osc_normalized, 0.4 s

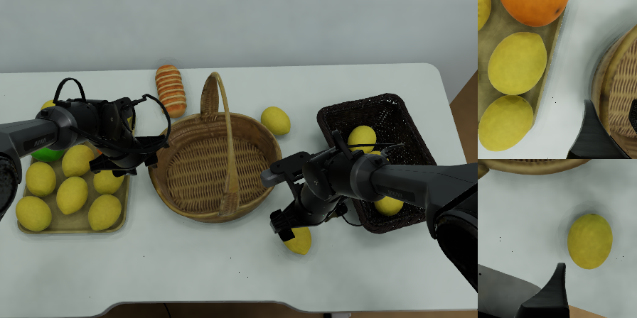R 259 -138 99, -2 -1 -100, 41 -91 0, 79. L 382 170 105, 17 -16 -97, 28 -94 20, 35. Camera -1 6 849, 47 -3 -88, -2 -100 2

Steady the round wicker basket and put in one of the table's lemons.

[0.005, 0.009, -0.044, -0.011, 0.004, -0.017, -0.59, 0.011, -0.013, -0.034, 0.000, 0.000, 0.000, 0.31]
